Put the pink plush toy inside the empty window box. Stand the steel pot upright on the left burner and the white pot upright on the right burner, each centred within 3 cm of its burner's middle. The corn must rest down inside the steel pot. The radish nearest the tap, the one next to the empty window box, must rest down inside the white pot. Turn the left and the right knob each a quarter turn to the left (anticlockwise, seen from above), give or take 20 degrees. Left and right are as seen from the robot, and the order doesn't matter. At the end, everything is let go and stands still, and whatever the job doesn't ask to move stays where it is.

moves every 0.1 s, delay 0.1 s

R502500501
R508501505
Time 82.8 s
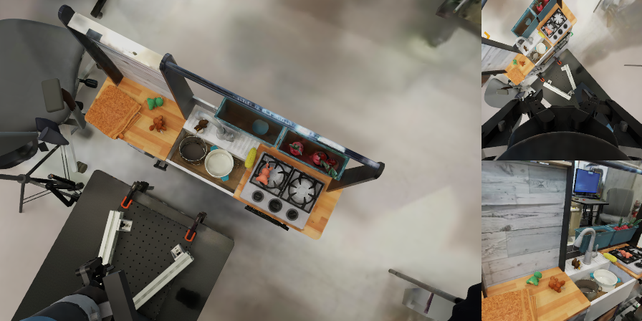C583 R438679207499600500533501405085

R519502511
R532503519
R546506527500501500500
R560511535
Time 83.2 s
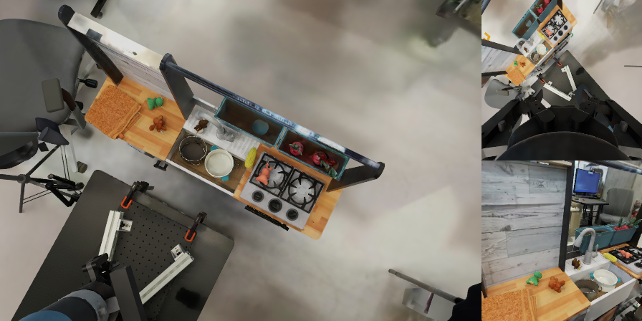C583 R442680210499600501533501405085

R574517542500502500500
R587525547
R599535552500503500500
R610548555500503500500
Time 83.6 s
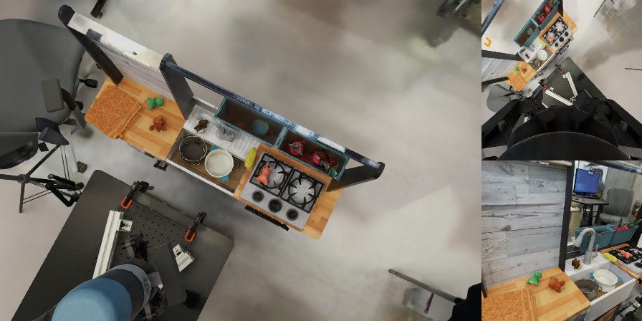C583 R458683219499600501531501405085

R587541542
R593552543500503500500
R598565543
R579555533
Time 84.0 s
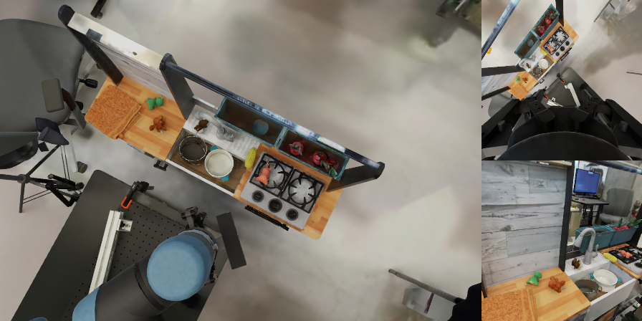C583 R481693231500600501529501404085

R589571535499502500500
R595587535499503500500
R577574527
R585592527
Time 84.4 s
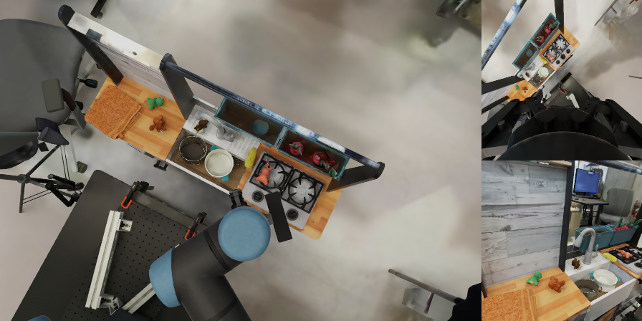C583 R503709240500600500527500404085

R588610525500503500500
R570591518
R574610516
R574627512500503500500
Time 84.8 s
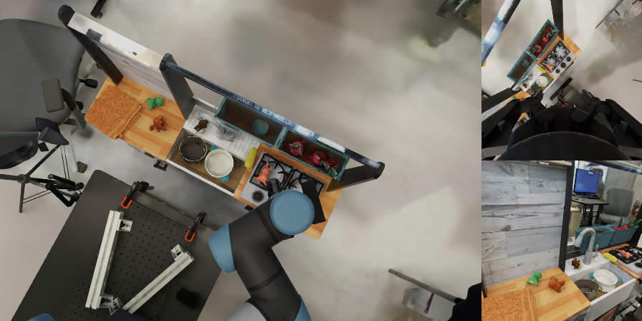C583 R523731247500600500525500403085

R558604509
R558622505
R554635500500503501500
R541610499
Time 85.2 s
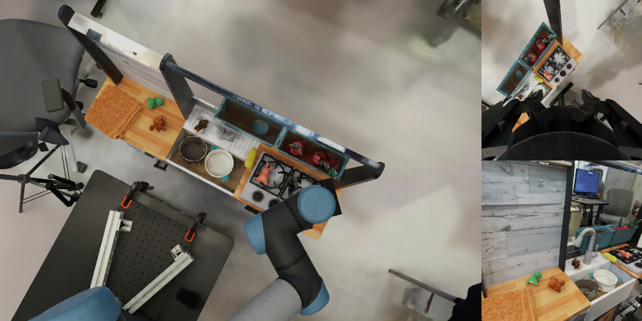C583 R538758249500600500523500403085

R539624494
R533633490499502500500
R524607491
R520616487499502500500
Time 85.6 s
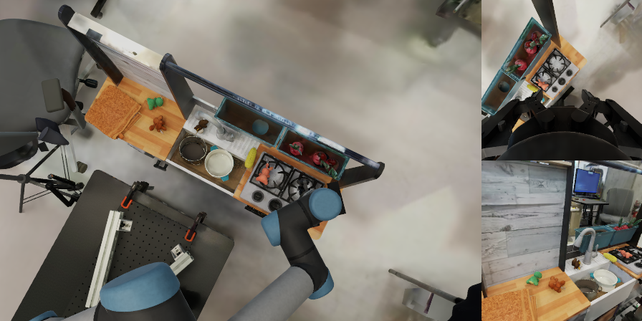C583 R549787249500600500522500402085

R514620483
R510626480500502500500
R505600483
R501597481
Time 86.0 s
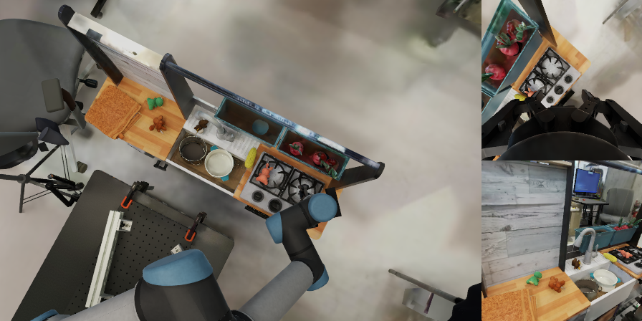C583 R553815246500600500520500402085

R497589481500502500500
R495584481
R494573483
R494556486
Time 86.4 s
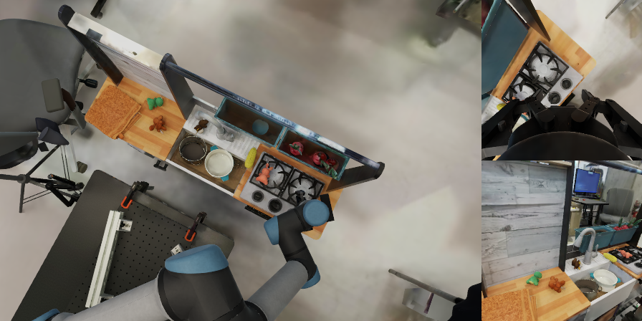C583 R553837242501600500519500402085

R495538490
R496523494
R497513496
R498507497
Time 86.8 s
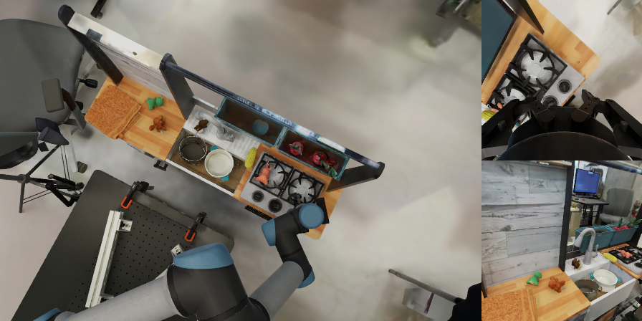C583 R552847240501600500518500402085

R498505498
R498503498
R499502499
hold
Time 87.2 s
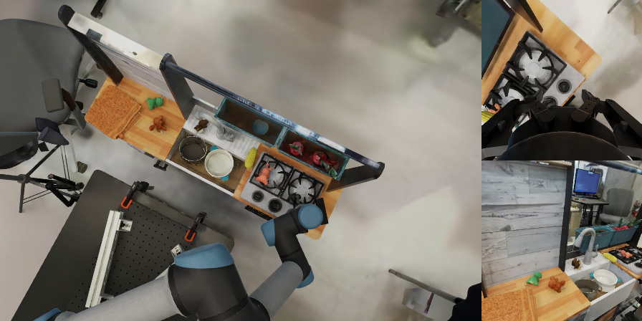C583 R552848239500600500518500402085

hold
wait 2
R498503498500500501460
R497507497500500501460
R497509497500500501460
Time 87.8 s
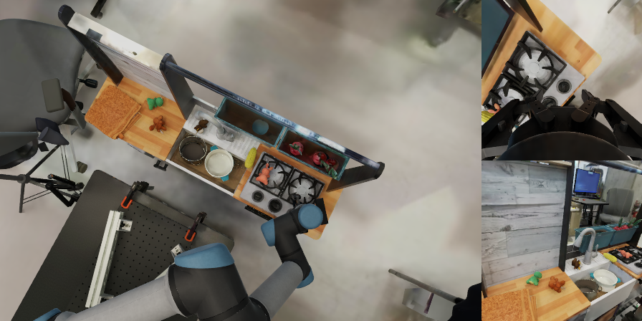C583 R552849239500600500518500402085

R496511497
R497511497500500500460
R497509498500501500470
R498508498500501500484
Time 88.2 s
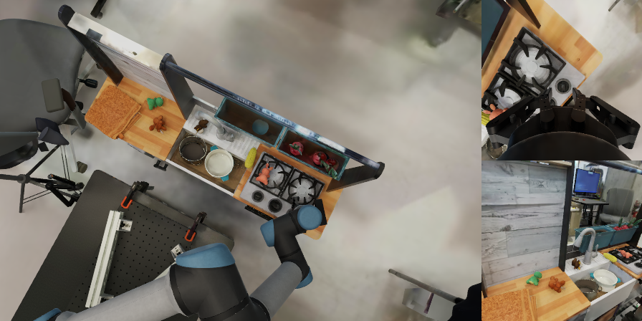C583 R551851238500600500518500402046

R498507499500501500485
R499507499500500500493
R499507499
R499507499
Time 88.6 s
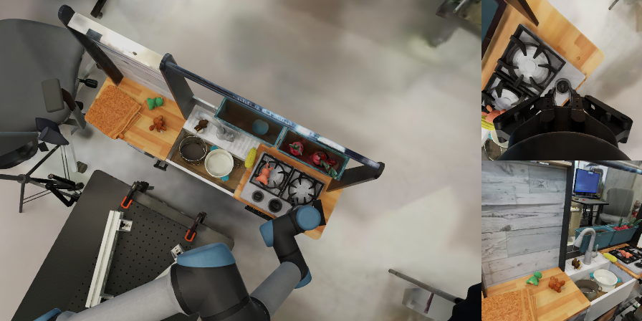C583 R550853238499600500518500402030

R499506499
R499505499
R500505499
R500504499
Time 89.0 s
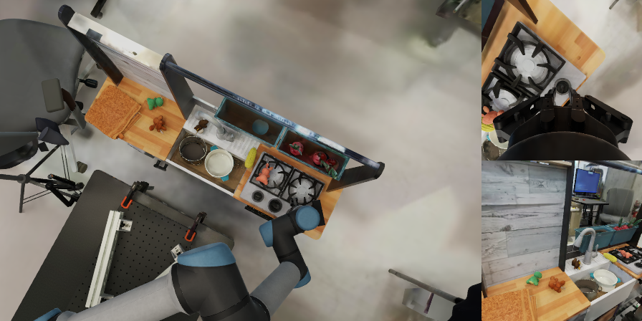C583 R550854238499600500518500402030

R500504499
R500504500
R500504500
R500504500
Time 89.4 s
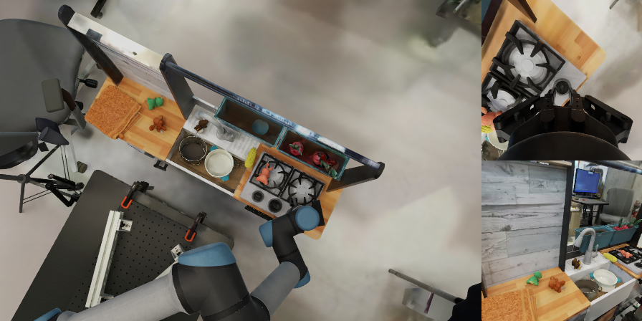C583 R550855237499600500518500402030

R500504500
R500504500
R500504500
R500504500
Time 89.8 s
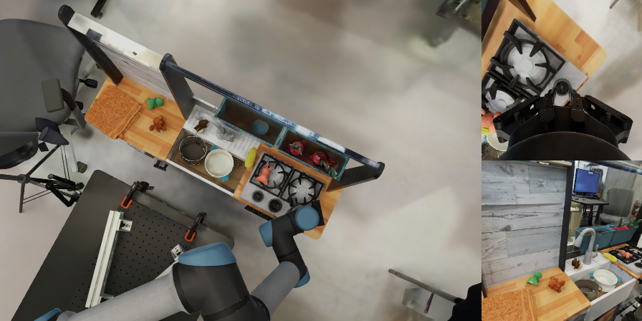C583 R550856237499600500518500402030

R500504500
R500503500
hold
hold
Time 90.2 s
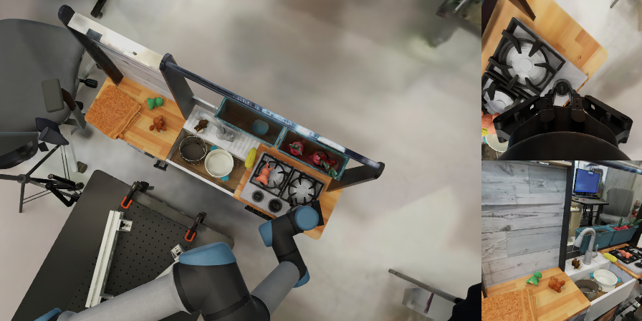C583 R550857237499600500518500402030

hold
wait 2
R500499500500500500483
R500499500500500500483
R500499500500500500483
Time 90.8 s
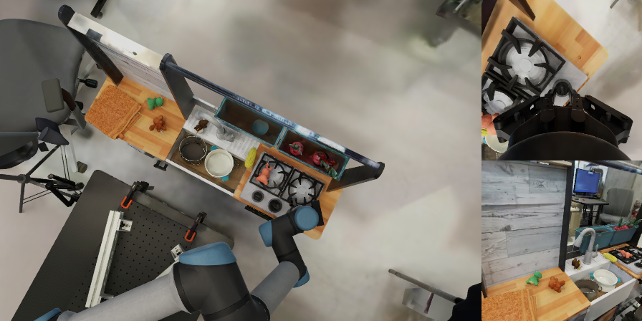C583 R550858237500600500518500402030

hold
R500499500500500500493
hold
hold
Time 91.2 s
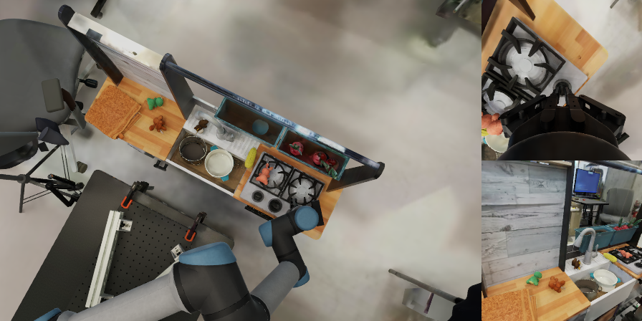C583 R550858237500600500518500402013

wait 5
R501499500500481500500
R501499500500461500500
R500500500500443500500
R500500500500431500500
R500500500500424500500
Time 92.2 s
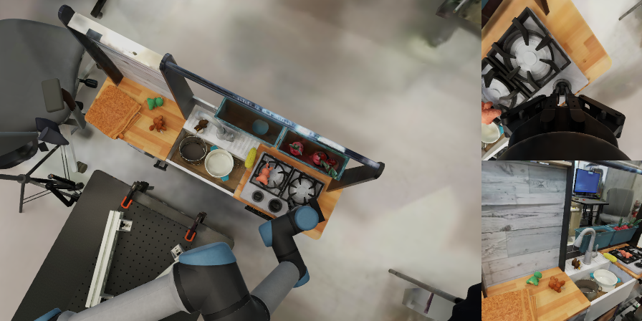C583 R550858237499600500543500410012

R500500500500421500500
R500500500500419500500
R500500501500419500500
R500500501500419500500
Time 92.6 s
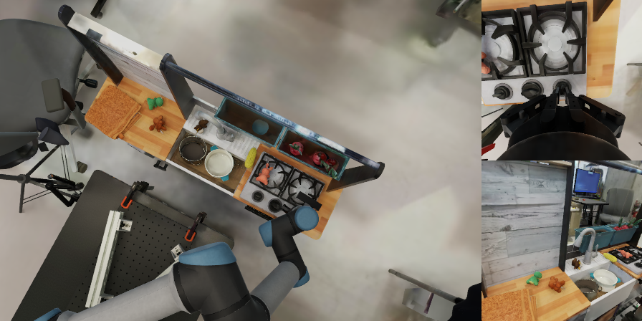C583 R550857237500600500589500454012

R500500501500419500500
R500500501500438500500
R500500501500458500500
R500500501500476500500
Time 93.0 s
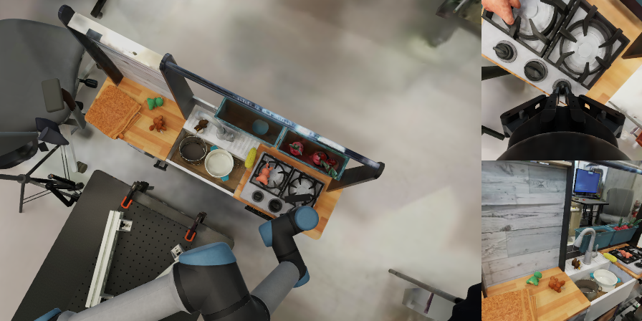C583 R550857237500600500599500516012

R500500501500488500500
R500500501500494500500
hold
R500496501500499500518
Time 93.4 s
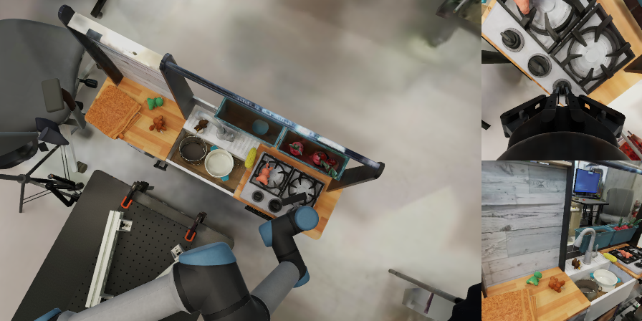C583 R550857237500600500595500530012

R500492501500499500518
R496489503500498500518
R492486504500496500518
R487489507500493500507
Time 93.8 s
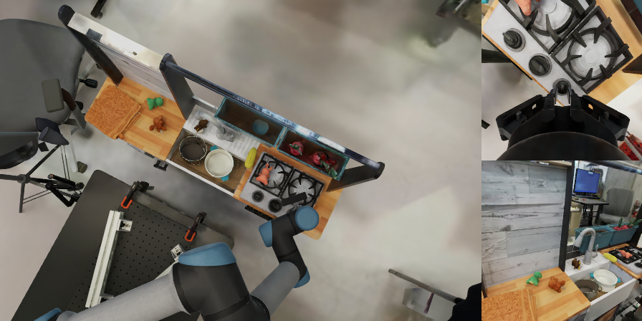C583 R550856237500600500595500531026

R483492510500490500500
R480495511500488500500
R479498513500486500500
R479499512500486500500
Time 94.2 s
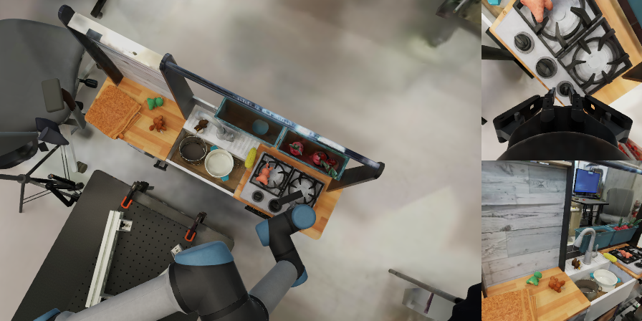C583 R547854239500600500593500538030

R479500513500486500500
R478500513500486500500
R478500513500486500500
R478500513500486500500
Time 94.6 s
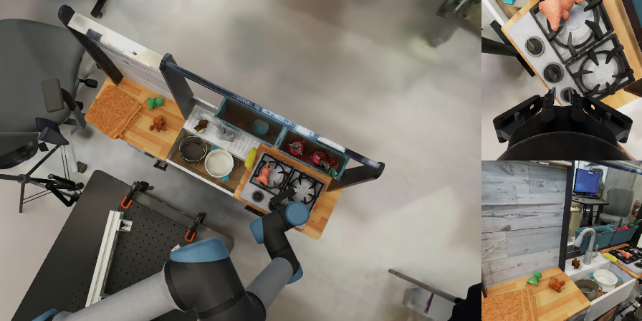C583 R542854241499600500588501548030

R479500513500486500500
R478500513500486500500
R478500513500486500500
R478500513500486500500
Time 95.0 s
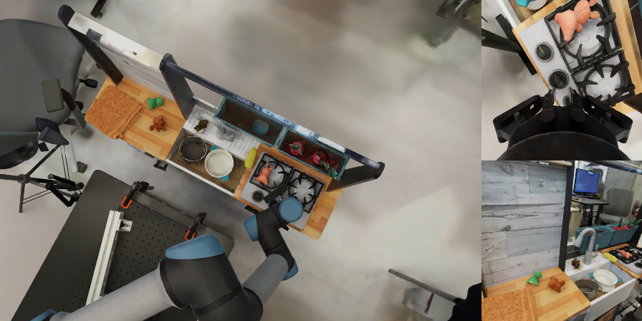C583 R537854244499600500581501558030

R477500513500486500500
R479500512500486500500
R478500513500486500500
R478500513500486500500
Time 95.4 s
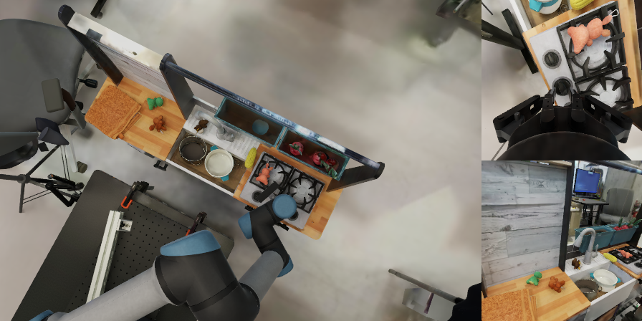C583 R531854247499600500574501567030

R478500513500486500500
R478500513500486499500
R478500512500486499500
R479500512500487500500
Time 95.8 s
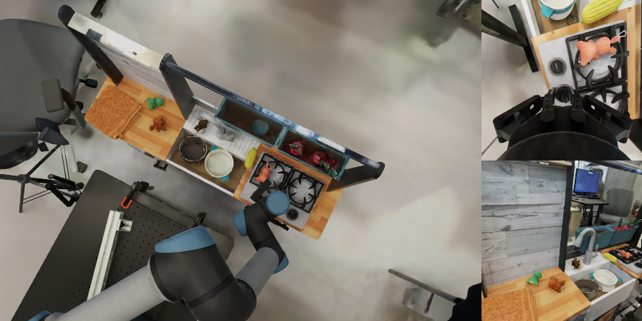C583 R526854250499600500566501575030

R481500511500487500500
R482500511500488500500
R484500510500489500500
R485500509500490500500
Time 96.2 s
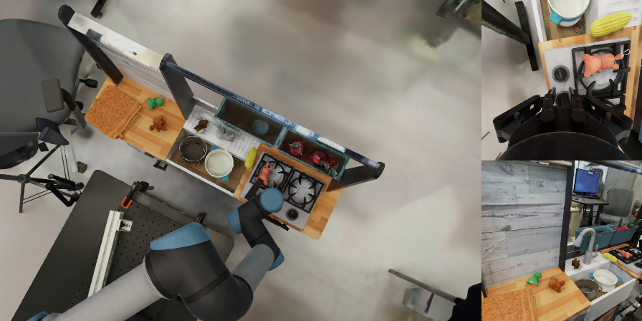C583 R522854252500600500558501582030

R486500508500491500500
R487500508500492500500
R488500507500493500500
R490500506500494500500
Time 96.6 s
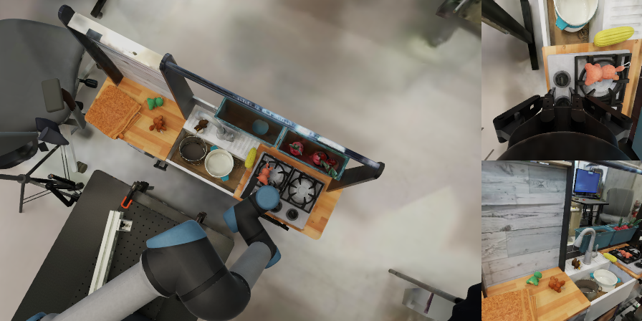C583 R519854254500600500552501586030

R492501505500495500500
R493502505501496500500
R494503504501497500500
R494504504
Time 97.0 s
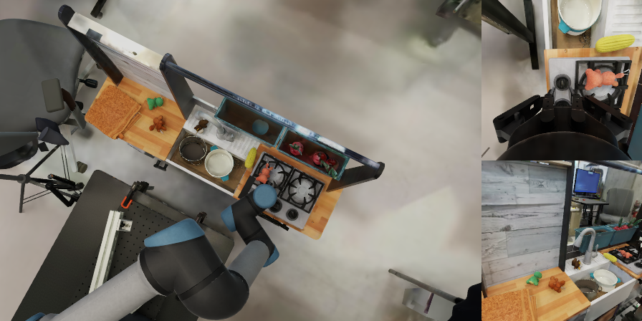C583 R517854255500600500548500588030

R494505504500498500500
R494506503
R493507502500498500500
R494507502
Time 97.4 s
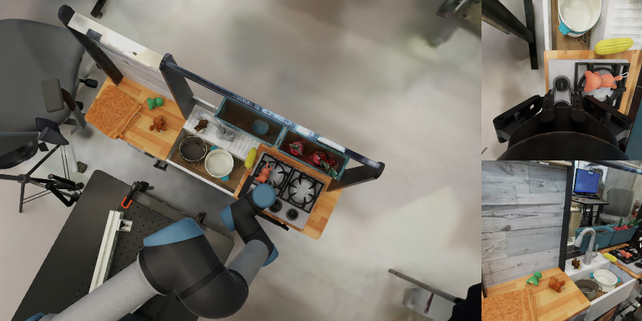C583 R516854255500600500547500588030

R495506502
R496507501
R496507501
R496508501
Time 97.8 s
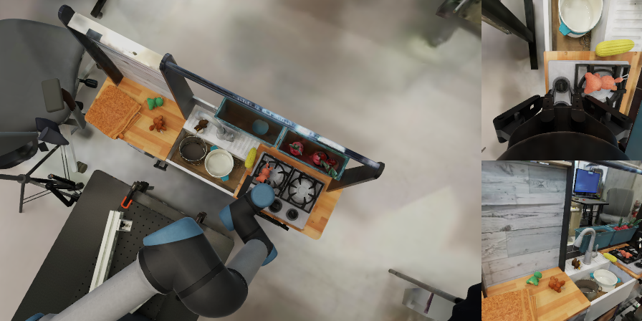C583 R516855256500600500546500589030

R497508501
R497508501
R497508501
R498508501
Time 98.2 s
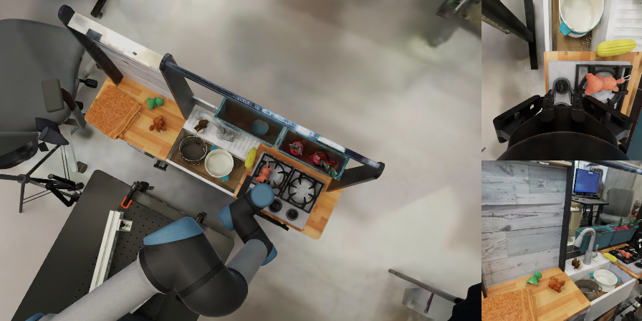C583 R515856256500600500546500589030

R498508501
R498507501
R498506501
R498505501
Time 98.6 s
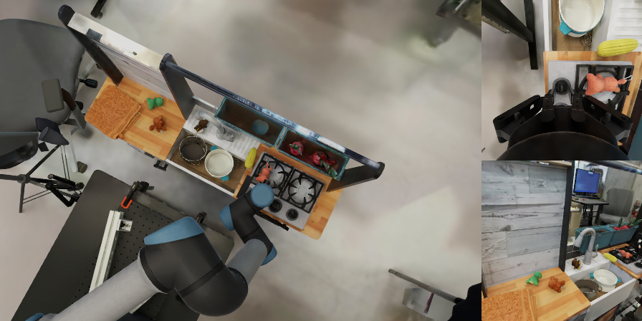C583 R515856256500600500546500589030

R498504501
R498503500
R498502500
R498501500
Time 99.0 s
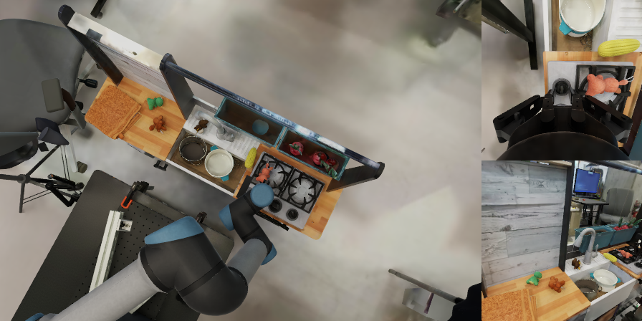C583 R515857256500600500546500589030

hold
hold
R499500500500499500483
R499500500500499500483
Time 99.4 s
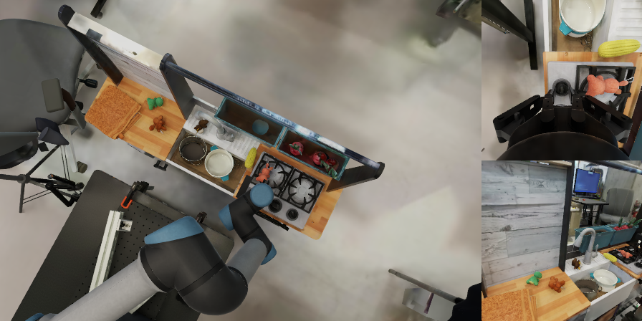C583 R515857256500600500545500589030

R500500499499499500483
hold
R500500499499500500493
hold
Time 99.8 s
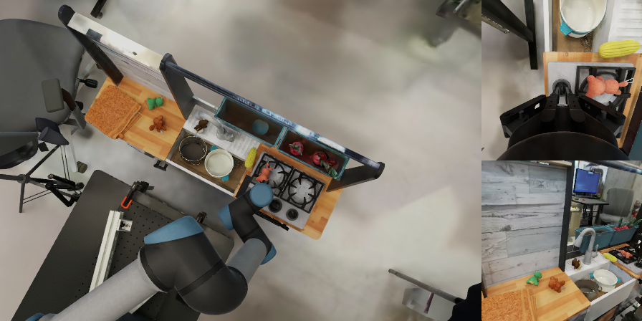C583 R515857256500600500545500589013

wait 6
R500500500500480500500
R500500500500461500500
R500500500500442501500
R500500500500430501500
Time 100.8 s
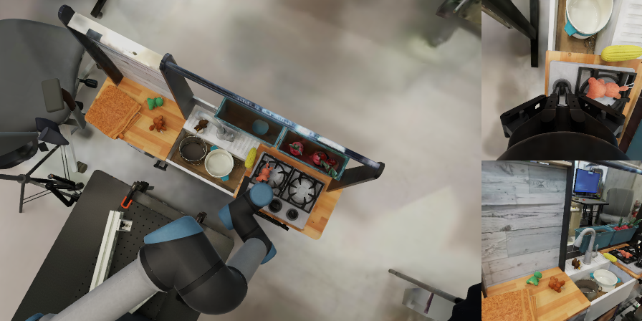C583 R515857256500600499533500595012

R500500500500424501500
R500500500501421500500
R500500500501420500500
R500500500501419500500
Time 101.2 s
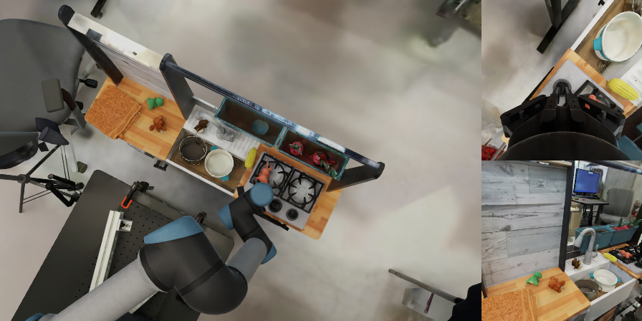C583 R515857256500600499472500596012

R500500499500419500500
R500500499500418500500
R499501499500438500500
R499501499500458500500
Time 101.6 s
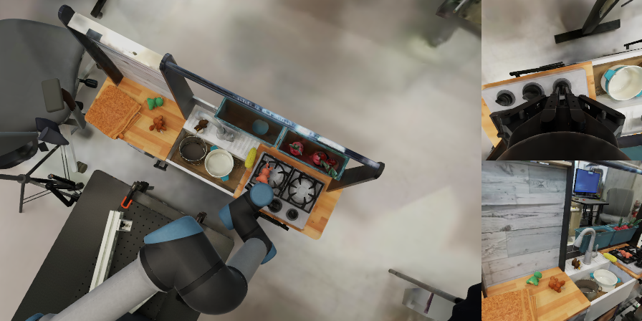C583 R515857256500600500418500558012

R499501499500476500500
R499501499500488500500
R499501499500494500500
hold
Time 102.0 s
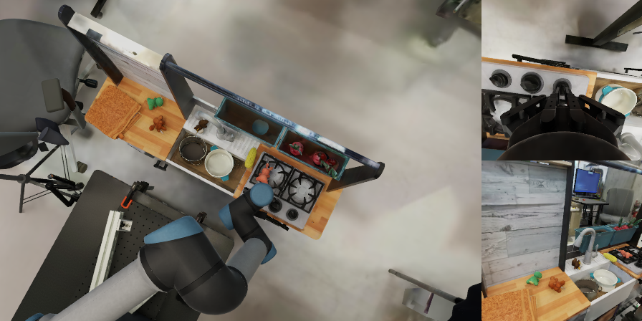C583 R515857256500600500406500534012

hold
hold
hold
R499494499500500500540
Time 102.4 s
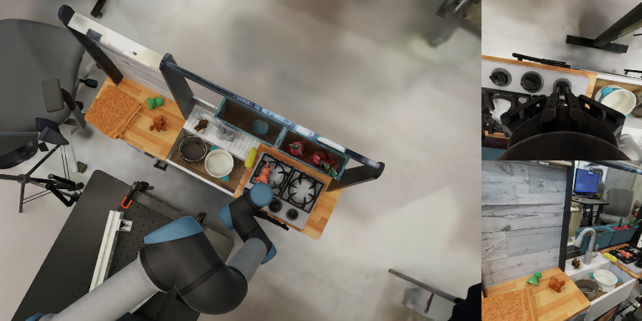C583 R515857256500600500405500532012

R499488499500500500540
R500482499500500500540
R501477500500500500540
R502479501500500500540
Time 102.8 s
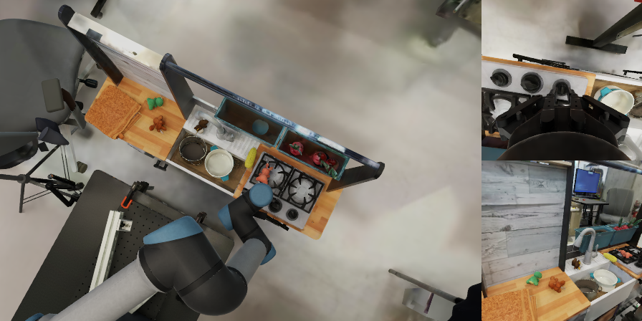C583 R514857256500600500405500532023

R502484501500501500529
R502488501500501500515
R502492501500501500514
R502494501500500500506
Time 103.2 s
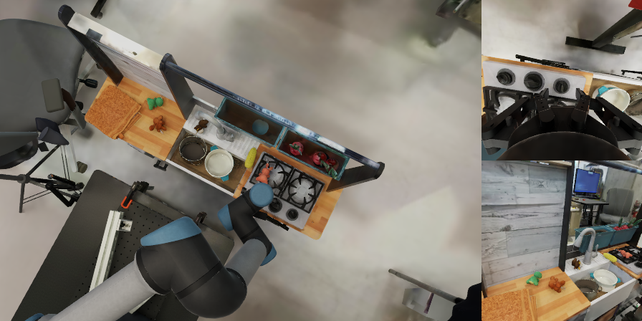C583 R514853256500600500405500532063

R502495501
R502495501
R502496501
R502496501
R502496501
R502497501
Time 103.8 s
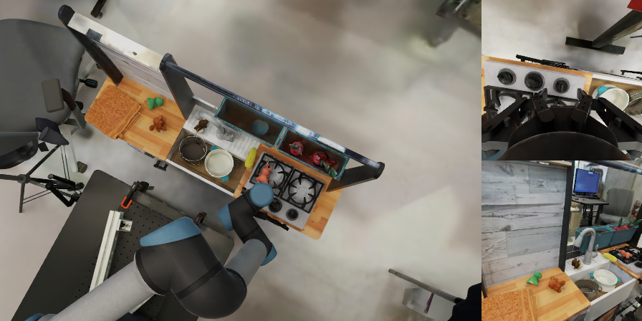C583 R514852256500600500405500532066

R502497501
R502498501
R501498500
R501498500
R501498500
R501499500
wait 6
R506497513500502500500
R514492541500506500500
R520485569500509500500
R519484576500510500500
R513488561500508500500
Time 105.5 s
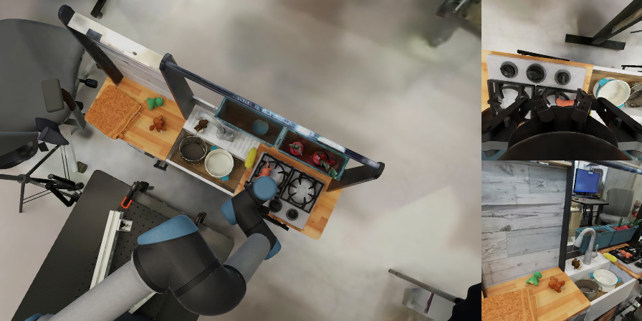C583 R518849264500600500406500535066

R506493541500505500500
R501497523
R498501511
R497503505
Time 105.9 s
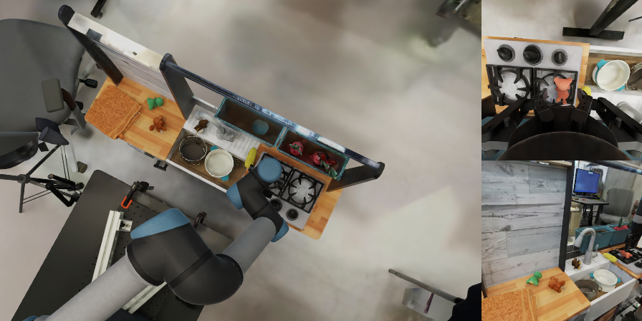C583 R521846275500600500409500540066

R497504502
R496504501
R496504500
R496504500
R497504500
R497503500
R498503500
R498503500
R498503500
R498503500
R497503499
R498503499
